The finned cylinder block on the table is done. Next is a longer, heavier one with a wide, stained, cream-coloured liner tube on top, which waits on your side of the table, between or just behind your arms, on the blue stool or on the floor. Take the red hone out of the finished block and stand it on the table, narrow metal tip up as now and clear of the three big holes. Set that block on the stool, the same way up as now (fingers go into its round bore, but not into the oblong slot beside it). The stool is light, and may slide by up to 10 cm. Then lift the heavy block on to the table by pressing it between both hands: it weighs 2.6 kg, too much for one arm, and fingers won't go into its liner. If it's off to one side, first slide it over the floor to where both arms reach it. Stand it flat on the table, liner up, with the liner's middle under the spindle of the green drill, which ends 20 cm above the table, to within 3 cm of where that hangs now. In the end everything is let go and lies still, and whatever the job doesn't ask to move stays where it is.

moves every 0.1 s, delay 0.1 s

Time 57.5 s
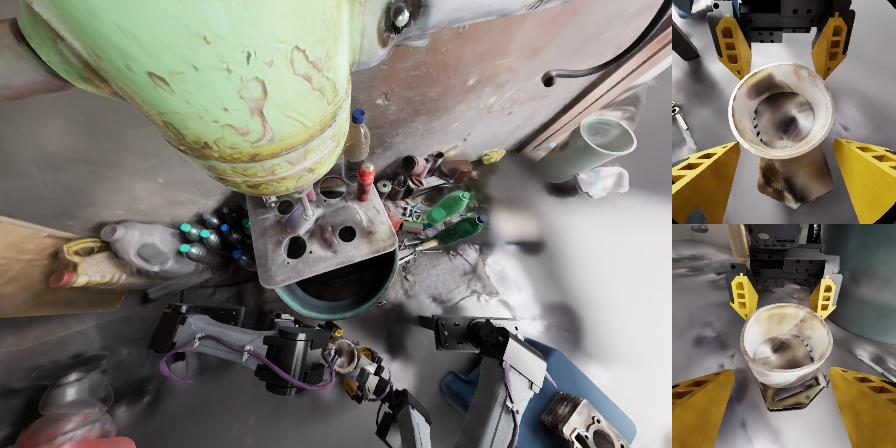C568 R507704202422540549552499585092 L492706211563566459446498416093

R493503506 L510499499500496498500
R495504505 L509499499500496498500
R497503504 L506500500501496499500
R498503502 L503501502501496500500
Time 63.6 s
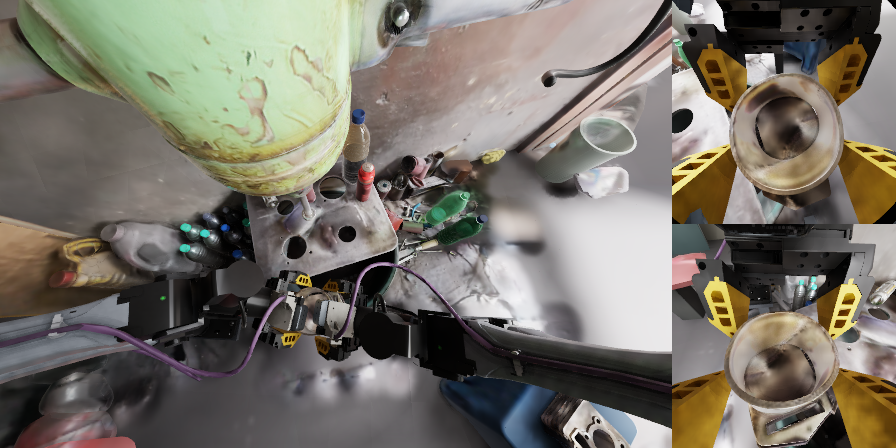C568 R487620246416553515516499599092 L479621248572568486482499402092

R482430500503491522490 L516430514505502477490
R483428506504491521490 L515429520507502476490
R483429504503492521490 L515430516506502476490
R483430500504491521490 L516430514506503477490
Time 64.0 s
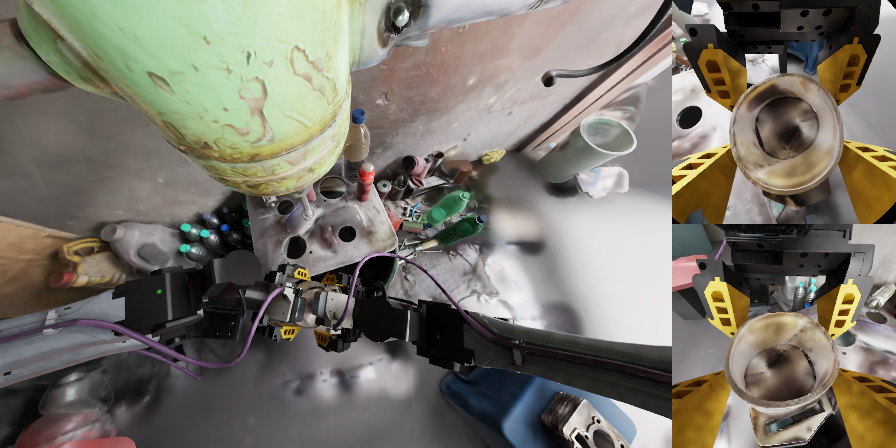C568 R486618252416552512514498599092 L478619253573567488485499401092

R483431509505490521490 L516431523508502477490
R484432506504491521490 L516432520507502477490
R484431517506489521490 L515432532508501477490
R484434513506489520490 L515435528509501478490
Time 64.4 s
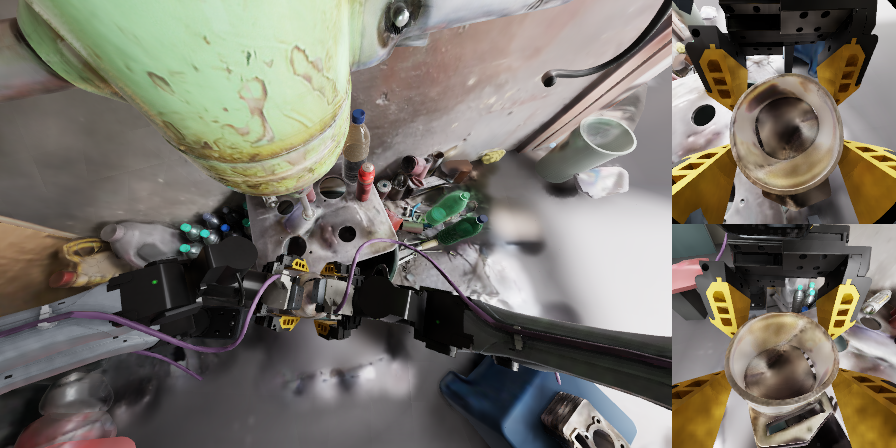C568 R486616256415551511511498599092 L478617257575566490487499401092

R484438522506490520490 L516440535509500479490
R483444528507491520490 L515446540510500480490
R483447535508491520490 L515450545510499480490
R483445527509492520490 L515447537512500480490
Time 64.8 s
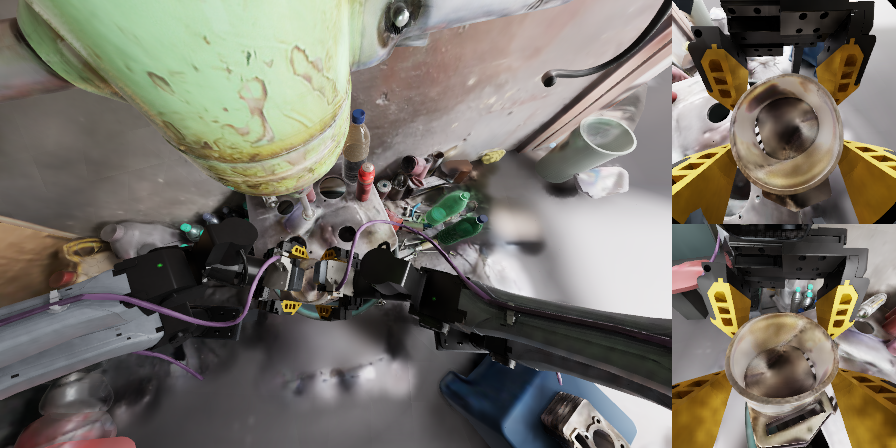C568 R486617266414551507507499600092 L478618267575565492491499400092

R483448528509495520490 L517451537512501480490
R483454532509499520490 L517458539512502480490
R483453528509499520490 L517458535512502480490
R482454529510500519490 L517460535513501481490
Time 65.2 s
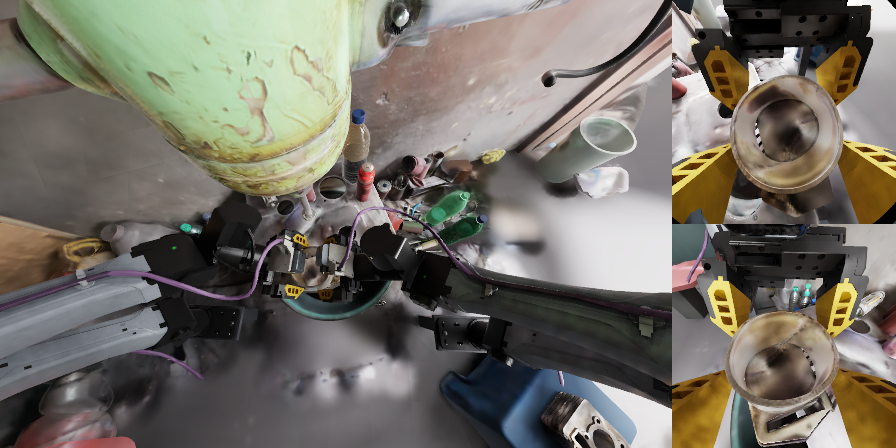C568 R487621272414550506507500600091 L478620273576564493493497400092

R481454529511501519490 L518461535513500482490
R484465522507501514490 L513472527509500486490
R486477515504501509490 L508482519506499492490
R487484508502501506490 L505489512504499495490
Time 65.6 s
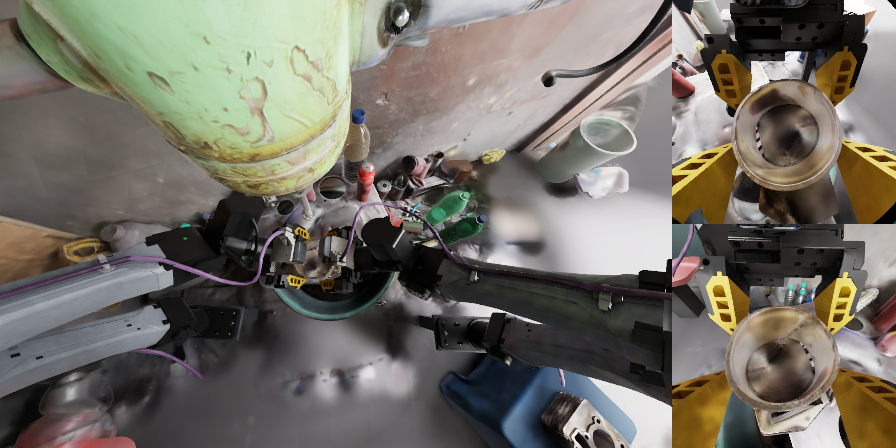C568 R487622275413549507507499600091 L478621276578563494493499400091

R497486505501501505514 L495491510503499497514
R504488503500501504500 L488492510502499497500
R510490502500501503500 L482493509502499498500
R513490500500500503500 L480494507
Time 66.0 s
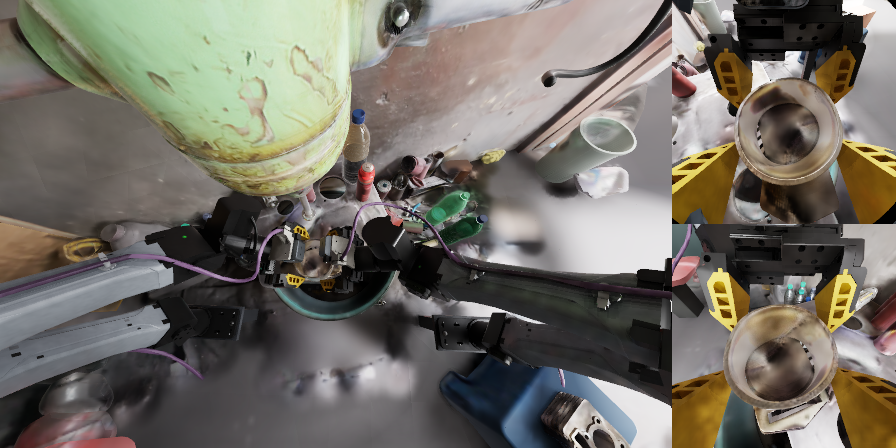C568 R489623276414550507508500600092 L476621277578562493493497400093

R512486499500500504500 L480495504503500499500
R508481496501498505500 L482495501502500500500
R506481494501497505500 L483497497
R506483493501497504500 L484498494
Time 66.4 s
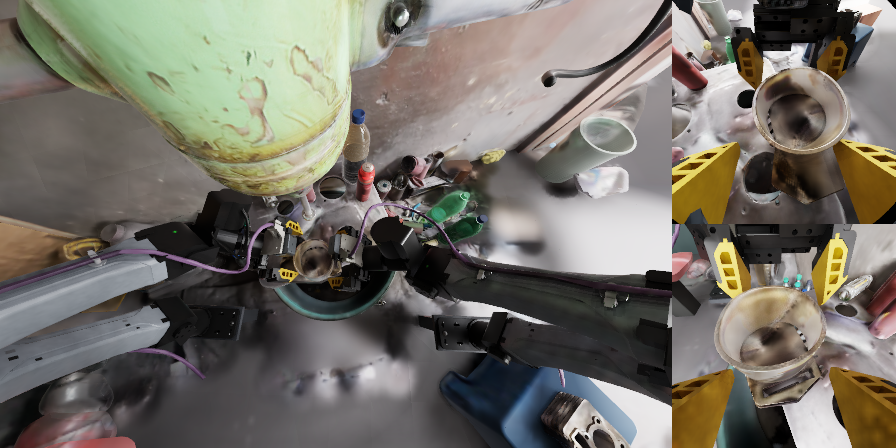C568 R493625277415551509511501599092 L472621280578563497496500400093

R506484493501497504500 L484499491498503501500
R506485493501496504500 L483500488497503501500
R504484494501496504500 L485500487497503500500
R501483495501496504500 L489498486497504499500
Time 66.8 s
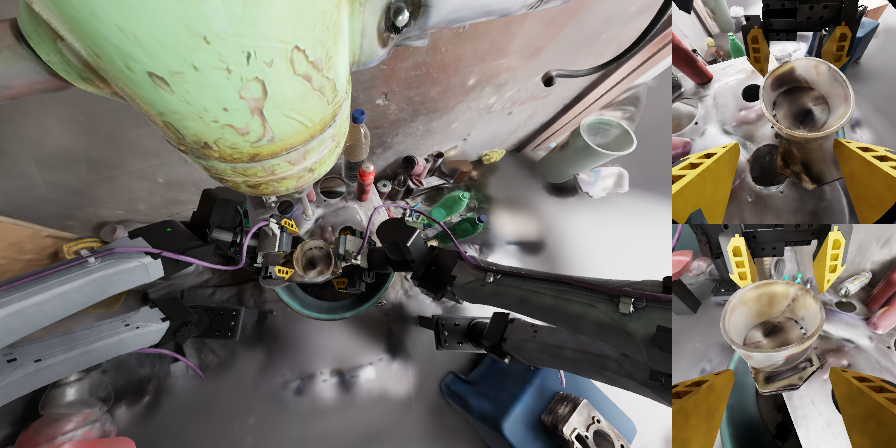C568 R496625276415553509511501599092 L469621282577564499497502400093

R499483494501496505500 L492498485497504499500
R497482495501497505500 L493498485496504499500
R497482495501497505500 L494498486496503499500
R497482496502497505500 L494498486496503498500
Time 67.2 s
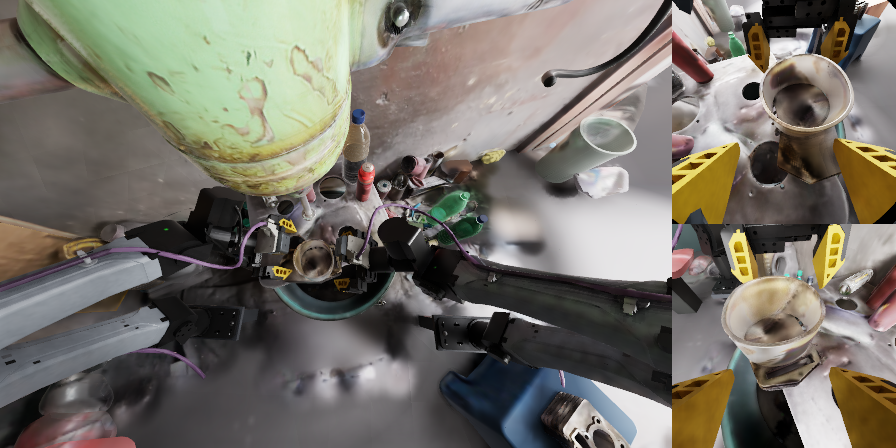C568 R497625276415553508511502599092 L469621281576564498496502400093

R497484496501497505500 L495498488496503498500
R498490497501498503500 L496499491497502499500
R498496498 L498500495
L499500497
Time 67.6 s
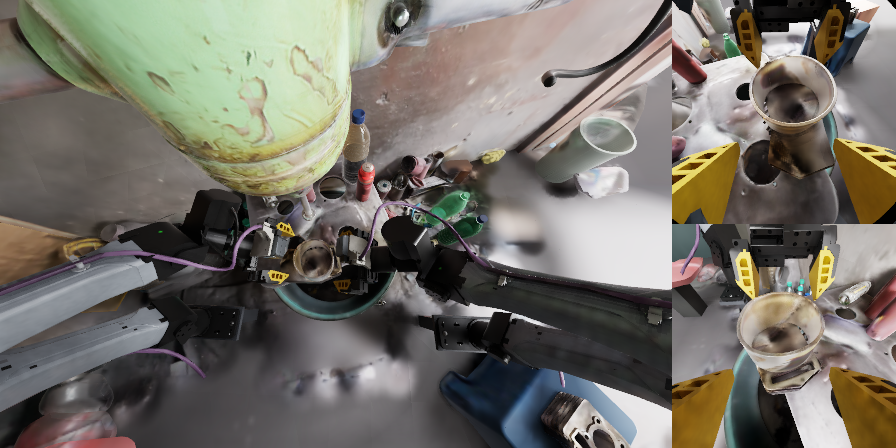C568 R496621275413549507508501600092 L467621278577563495494499400093

hold
hold
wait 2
R497500499500500502500 L506500498500500494500
R495501498 L511500495499500488500
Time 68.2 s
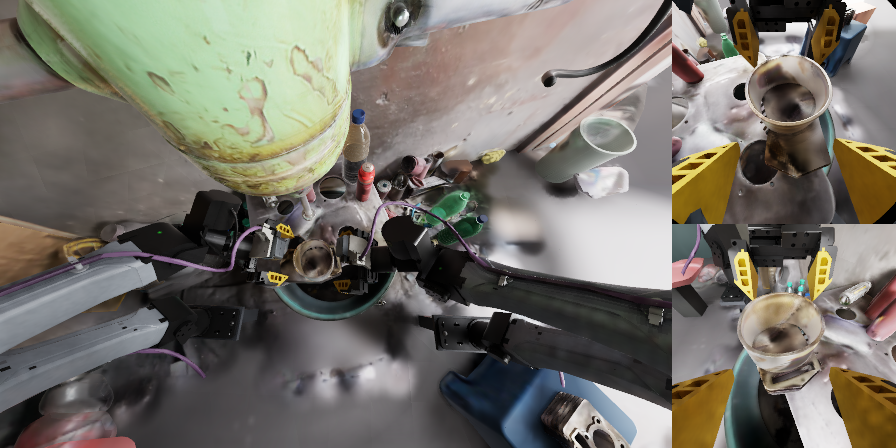C568 R496621275413549507508501600092 L467622276578562493493498400093

R491502499501500504500 L516500496499500482500
R488504499500500504500 L520494502500499479500
R489507498499500503500 L520488506502499481500
R489509499 L520487508503499486500
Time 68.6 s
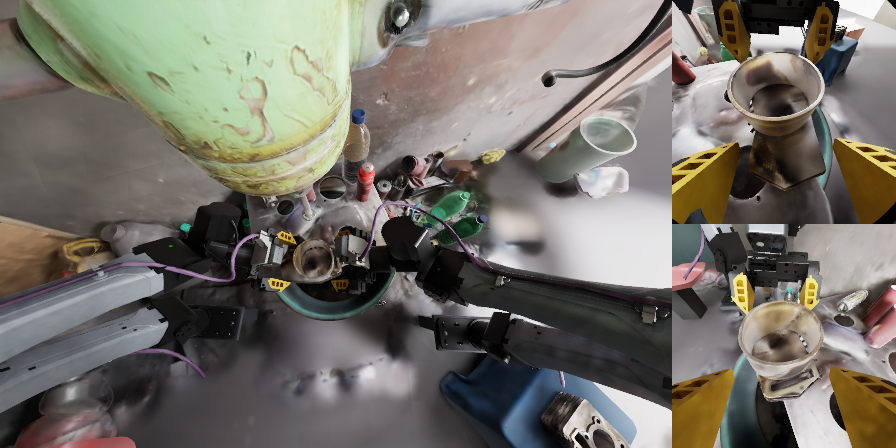C568 R494620275411546507507499600092 L469624274585552493494495400093

R489507500 L519488507503500491500
R488506500 L518491505502500494500
R486504501499502501500 L517494504501500496500
R485501503499502502500 L516496504501499497500
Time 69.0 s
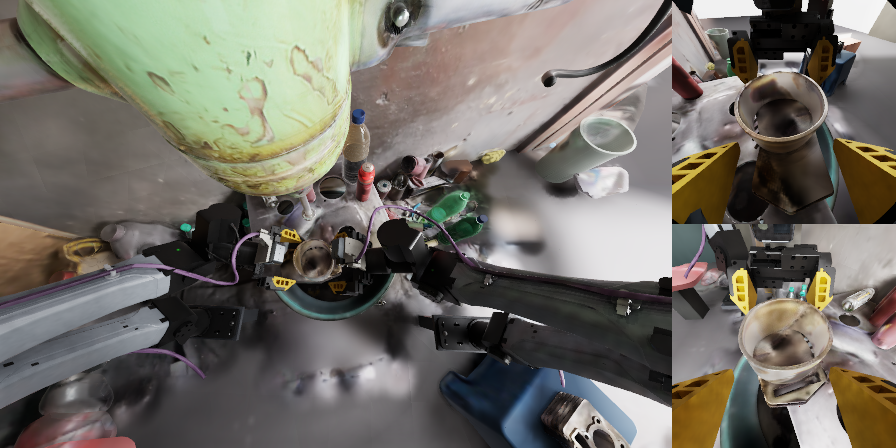C568 R492622274411546505506501600092 L473622275588546493493497400093

R485499506500503502500 L514497505501499497500
R487498508500503502500 L510497506502498498500
R489497508501503502500 L508498508502498499500
R490497507501503502500 L506498507502498499500
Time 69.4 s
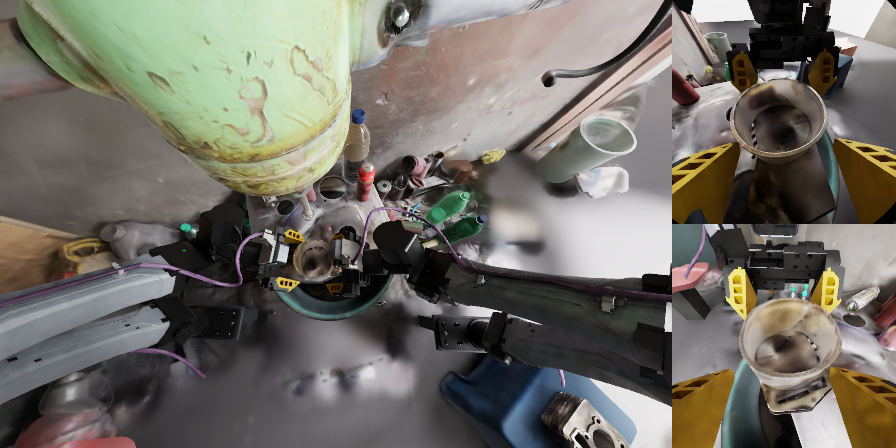C568 R491622273411546505506501600092 L475622274589544492493497400093

R491498506500503502500 L506499506
R491499506500503501500 L506498506502498499500
R493499505 L505499506
R495498504 L503499506
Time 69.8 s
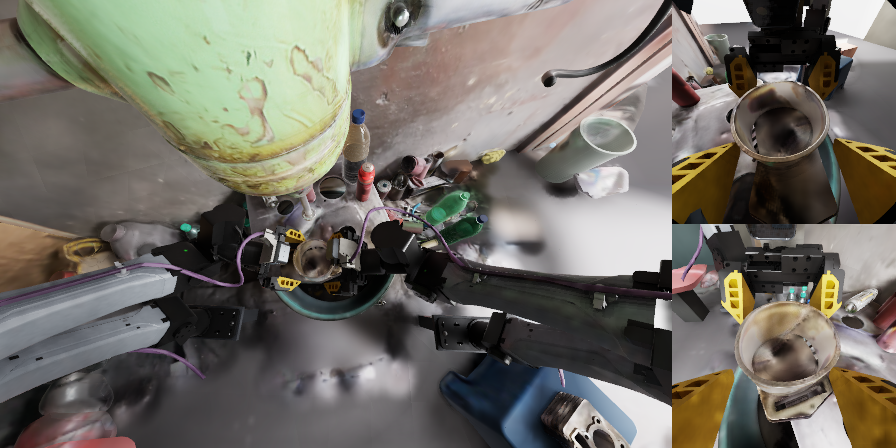C568 R489622274411545506508501600092 L476622275590544492493497400093

R498499502 L502499505
L502499503
L501499502
hold
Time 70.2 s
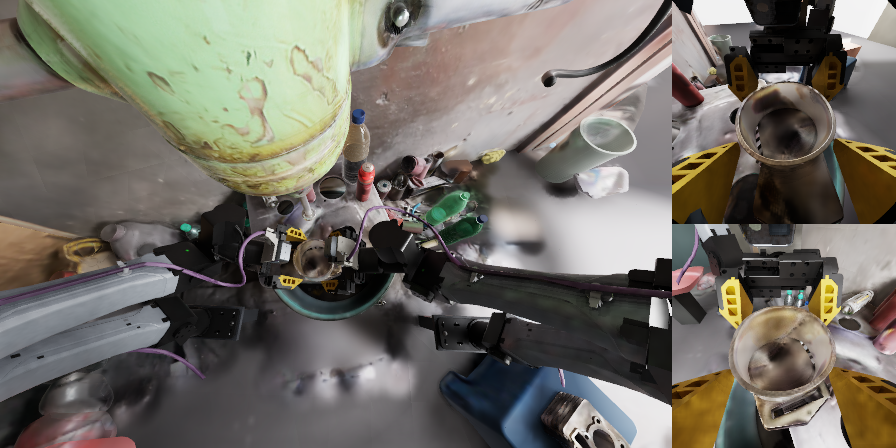C568 R489622275411545508509501600092 L476622276590544494494498400093

hold
hold
R496501499 L506499500
R492502499 L511500499
R489502500 L514500499
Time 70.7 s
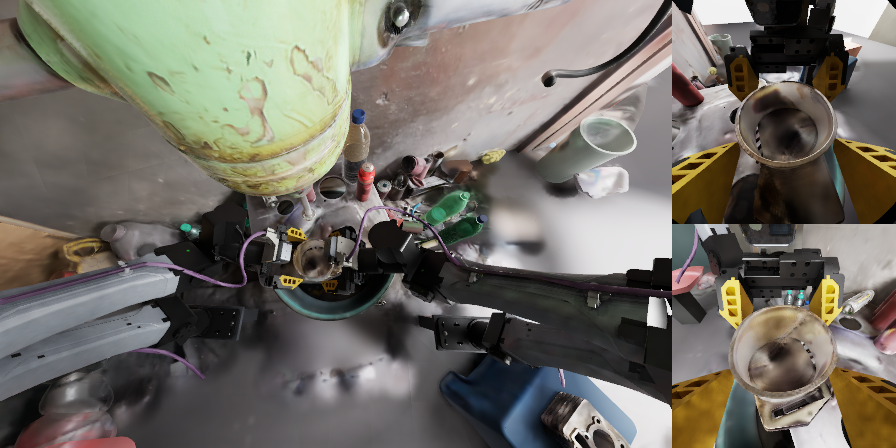C568 R488622275411545507509501600092 L477623275589545493494498400093

R488501501 L515497502
R489499500 L514495501
R488497500 L513494500
R489496499500499501467 L512493500501501498467
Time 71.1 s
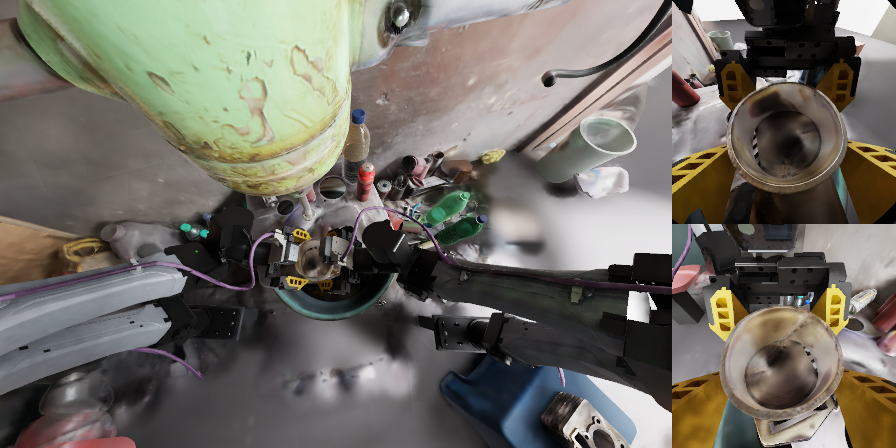C568 R486623275411546508509501600093 L479623276589545495495498400094

R490496499501499501466 L511492500501501498467
R492485502503499504467 L509483503504502495468
R494474504505499507467 L507474507507502493490
R493464508507498510467 L509464511510504489490
R491455512509497513490 L511455515513505486490
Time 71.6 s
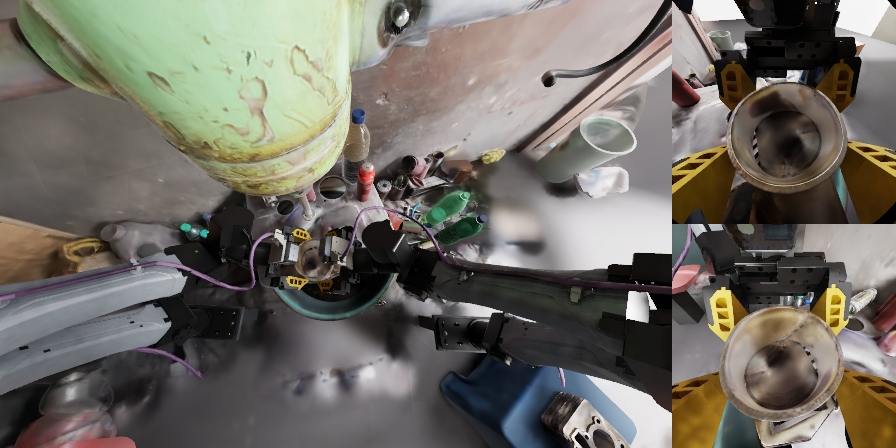C568 R486623275411546508510501600093 L479623276589546495495498400094

R491455518510497513490 L511456520513506486490
R491456522510496513490 L511456525514506485490
R492457530510496513490 L510457533514506485490
R492457535511495513490 L509457538514506485490
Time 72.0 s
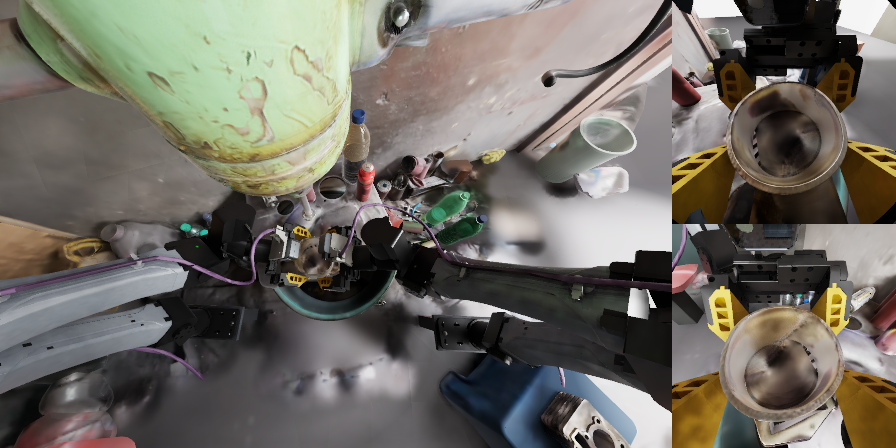C568 R486623279412547508510502599093 L479623279588547494495497400094

R492458538511495513490 L508458540514506485490
R493459538511495513490 L508458541514506485490
R494459539511496513490 L507458541514505485490
R495459539511497512490 L507459541513505486490
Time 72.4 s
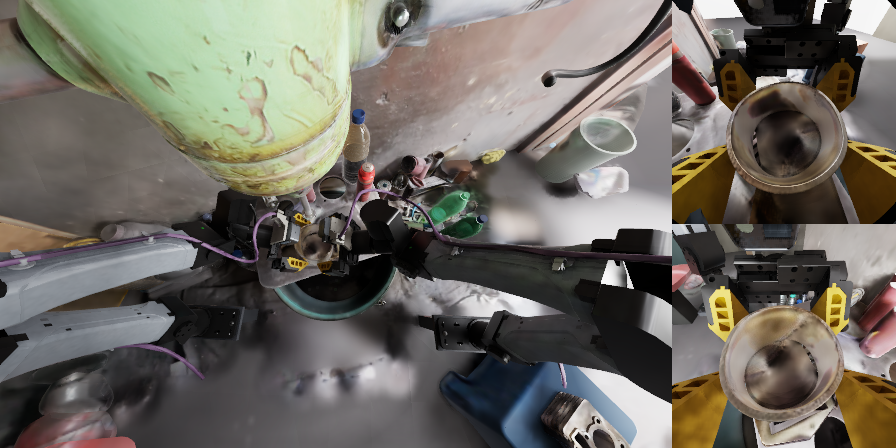C568 R486623289412546508510501600093 L479623289589546494495498400094

R495459532510498512490 L507459534513504486490
R495459526510498512490 L507459527512504487490
R497474515506499507490 L504472517508502491490
R499486509503499504490 L501483512505501495490
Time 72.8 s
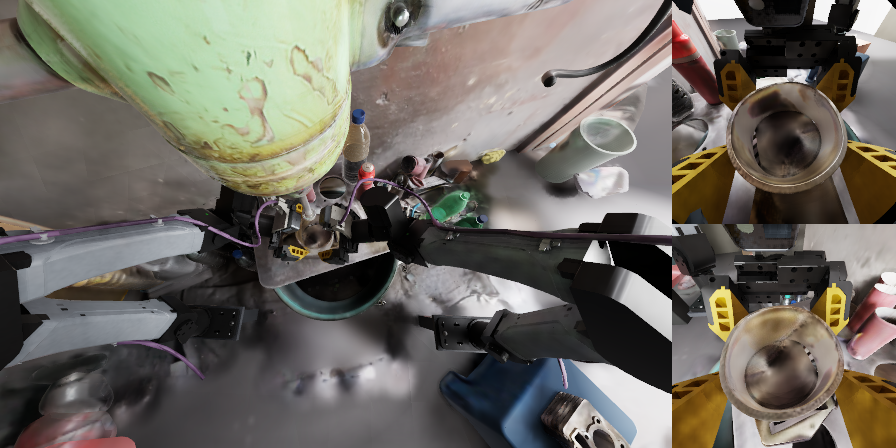C568 R486623293412546508510501599093 L479623293588546494495498400093

R500489508502499503490 L501486511504501496490
R508490506502499502514 L492487510503501496514
R515491504502498502500 L485488510503501497500
R520491502 L480489509502501497500
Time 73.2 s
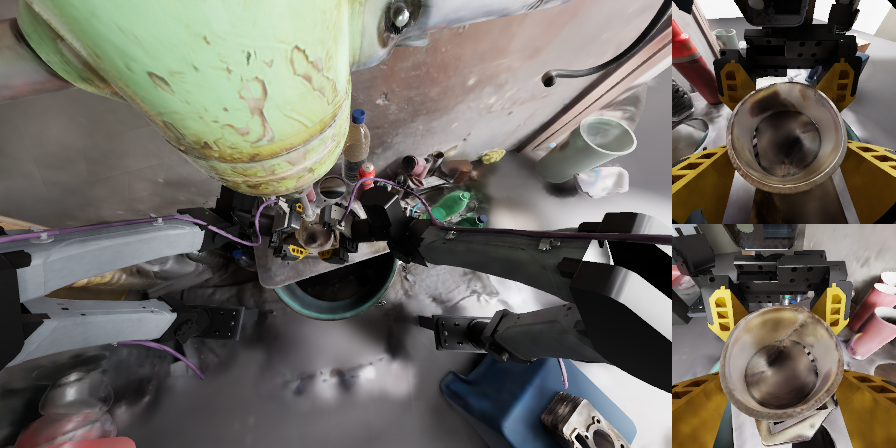C568 R486623293412546508509501600093 L478623294589546494494498400094

R523493501501499501500 L480490507
R525494500 L484490503502502498500
R523495498 L487490498502503498500
R521497496 L489490494500504498500
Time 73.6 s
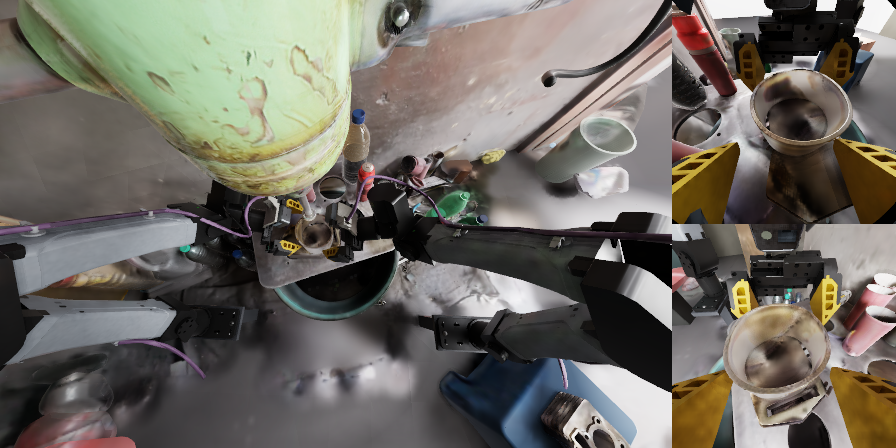C568 R490622294411545508510501599093 L472624297588547497497499400094

R520499494500498499500 L489490491499504498500
R519500492500497499500 L489490491498504498500
R519500491499497499500 L489490492498503498500
R517501489499497498500 L492489492498503497500
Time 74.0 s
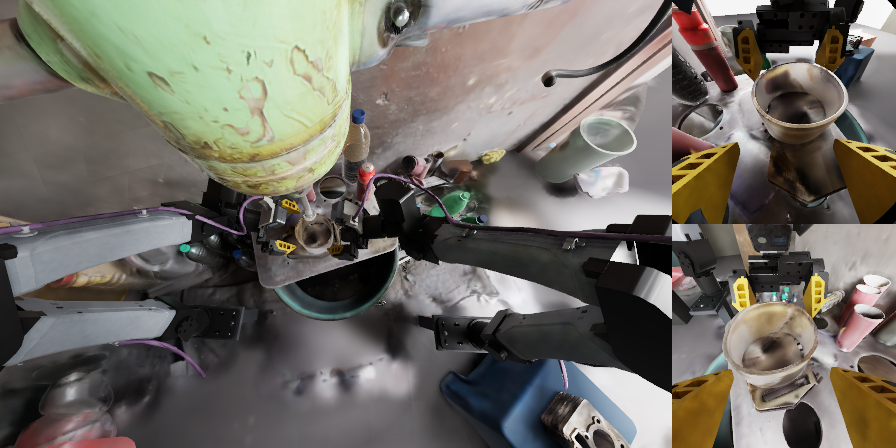C568 R493621295411544510511500599093 L469624297587549497497499400094

R514501489498497498500 L495489492499503496500
R512502490498497499500 L498488492499504496500
R512502490498497499500 L498489492499504496500
R512502491498497499500 L498489492498503496500
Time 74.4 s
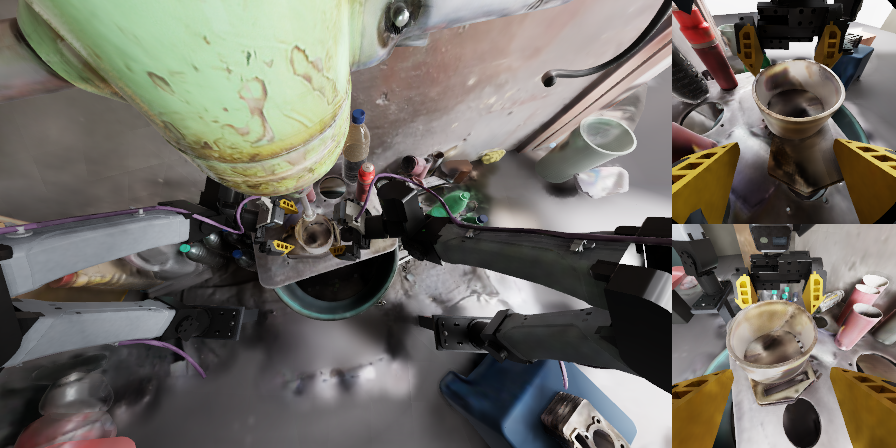C568 R494621294411545509510500599093 L469624297587548496496499400094

R512502491498497499500 L498489493498503496500
R510501493 L499490494499502497500
R505501494 L500493496
R502501496 L500497498
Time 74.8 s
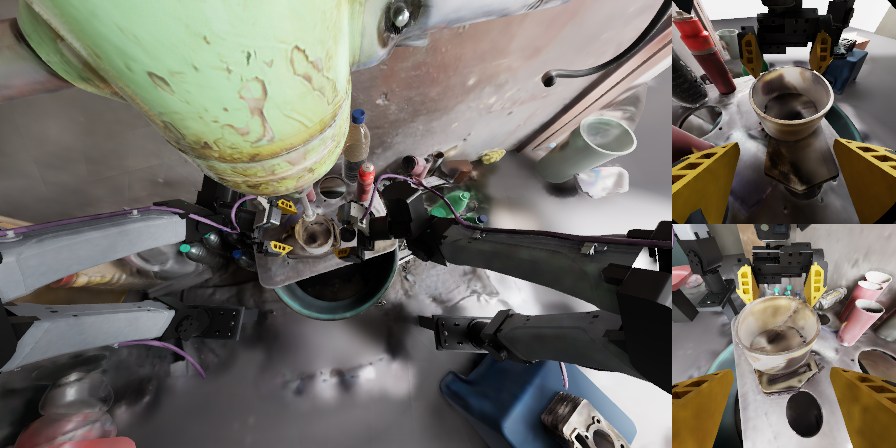C568 R496621293411545507508501600093 L468622295589546494494499400094

R501501498
hold
hold
hold
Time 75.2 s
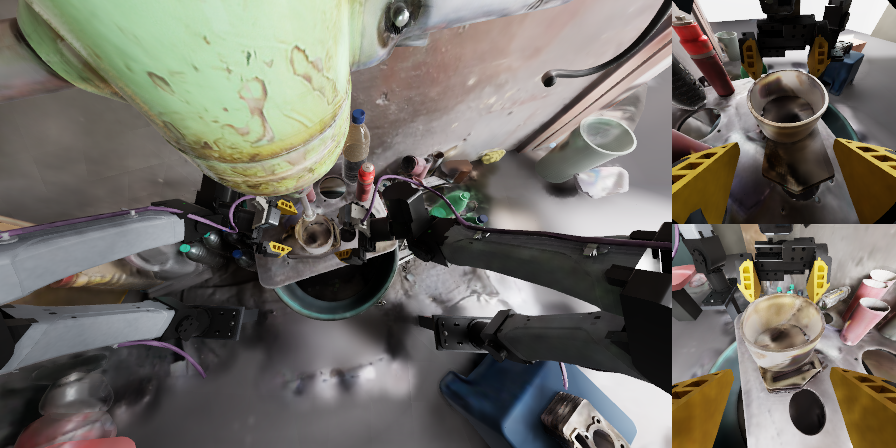C568 R496622292411546506507502600093 L468621295589545494493499400094

hold
hold
hold
hold
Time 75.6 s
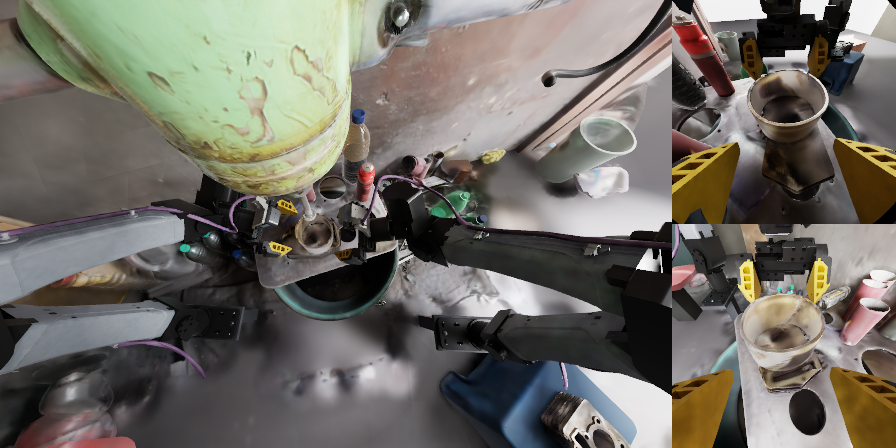C568 R496621292411546506507502600093 L468621295589545494494499400094

hold
hold
hold
hold
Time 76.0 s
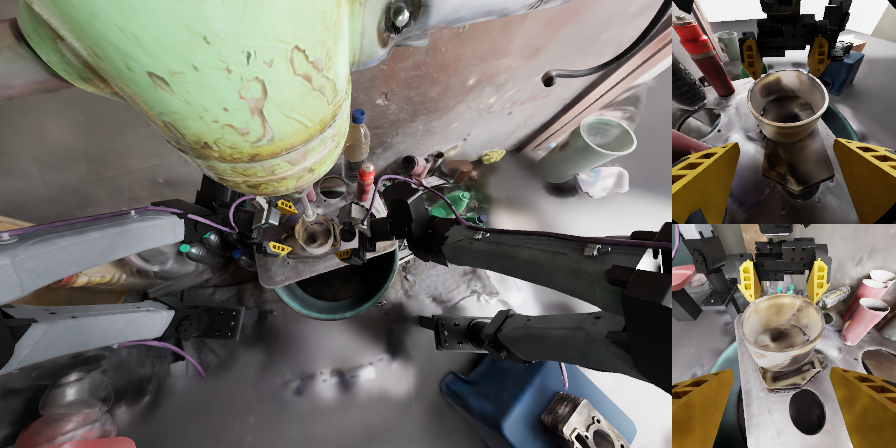C568 R496621292411546506507502600093 L468621295589545494494499400094

hold
hold
hold
hold
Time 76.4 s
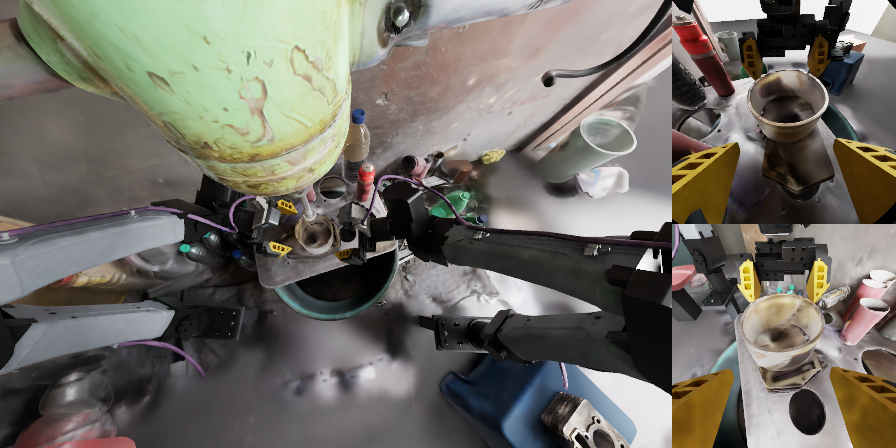C568 R496621292411546506507502600093 L468621295589545494494499400094

done
